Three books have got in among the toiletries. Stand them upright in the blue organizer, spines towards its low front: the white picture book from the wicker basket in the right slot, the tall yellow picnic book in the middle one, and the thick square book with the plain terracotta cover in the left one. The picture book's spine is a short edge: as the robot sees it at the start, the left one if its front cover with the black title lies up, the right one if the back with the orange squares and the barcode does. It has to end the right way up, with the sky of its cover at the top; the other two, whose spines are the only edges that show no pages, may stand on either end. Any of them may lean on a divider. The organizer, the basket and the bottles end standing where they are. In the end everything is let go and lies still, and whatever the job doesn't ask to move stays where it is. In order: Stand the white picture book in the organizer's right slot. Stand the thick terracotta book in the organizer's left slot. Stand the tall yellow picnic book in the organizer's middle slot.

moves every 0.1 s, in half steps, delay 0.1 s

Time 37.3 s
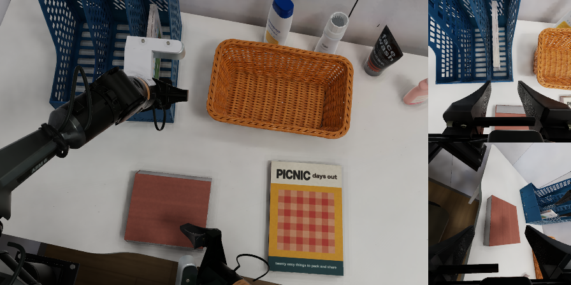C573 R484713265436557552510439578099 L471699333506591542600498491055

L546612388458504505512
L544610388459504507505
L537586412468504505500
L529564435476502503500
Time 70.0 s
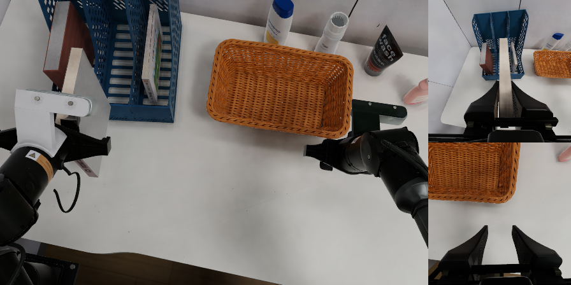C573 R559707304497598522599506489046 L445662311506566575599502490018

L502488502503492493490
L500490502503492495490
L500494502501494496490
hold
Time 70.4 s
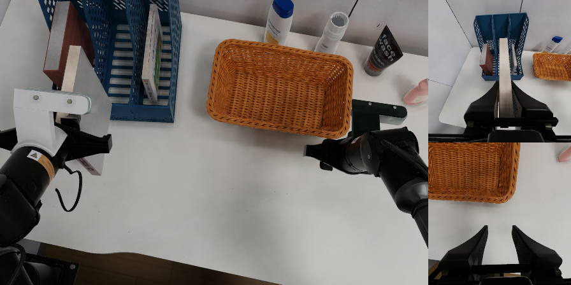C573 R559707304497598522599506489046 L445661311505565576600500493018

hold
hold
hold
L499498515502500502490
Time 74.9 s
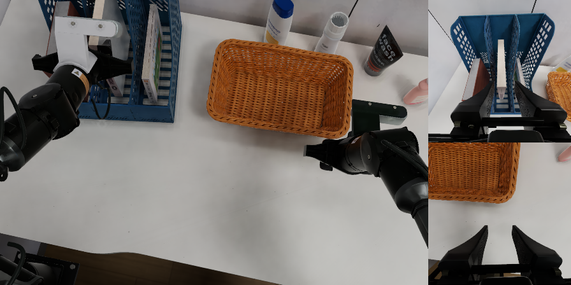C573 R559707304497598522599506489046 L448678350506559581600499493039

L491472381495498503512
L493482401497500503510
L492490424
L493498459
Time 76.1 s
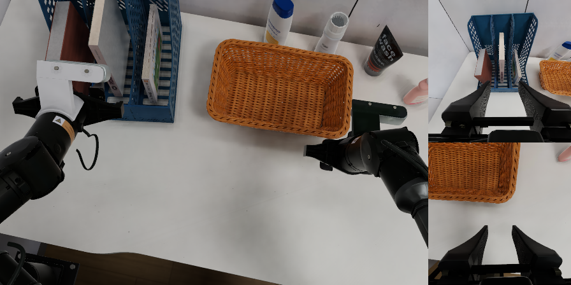C573 R559707304497598522599506489046 L446672329505560580600500494053

hold
hold
hold
hold
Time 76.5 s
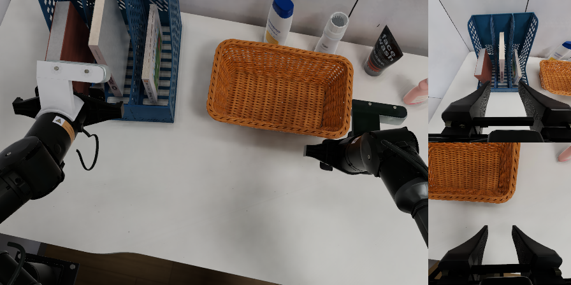C573 R559707304497598522599506489046 L446672329505560580600500494053

hold
hold
hold
hold
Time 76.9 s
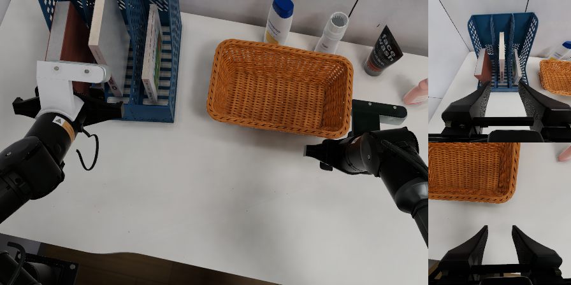C573 R559707304497598522599506489046 L446672329505560580600500494053

hold
hold
hold
hold
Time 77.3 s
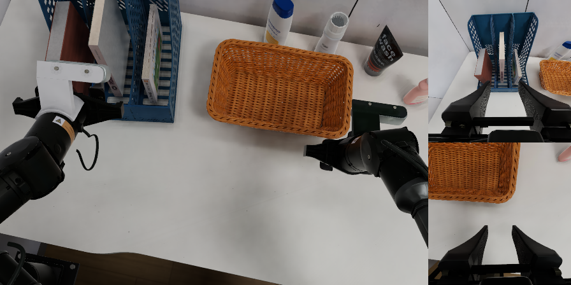C573 R559707304497598522599506489046 L446672329505560580600500494053

done
